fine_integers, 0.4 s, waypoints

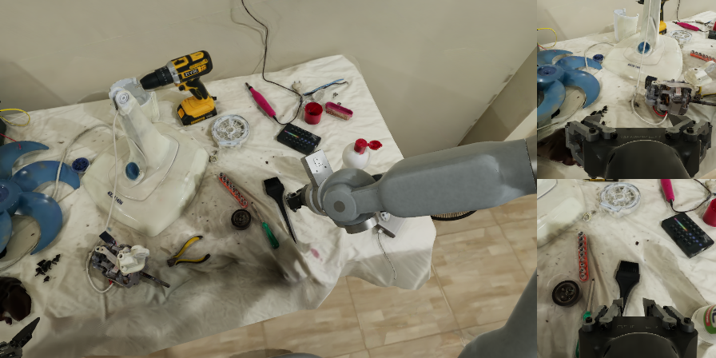R 479 -103 81, 50 16 -85, 29 -96 0, 30. L 299 475 165, 75 -28 -60, -36 -93 -1, 102. Camera 95 33 846, 50 -10 -86, -19 -98 0
47911,-10283,8053,-29103,-4347,-8277,2954,29863,47486,16491,26279,-4937,13240,10180

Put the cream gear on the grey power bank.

58698,914,7012,-28755,-5097,-8529,2986,29863,47486,16491,26279,-4937,13240,10180
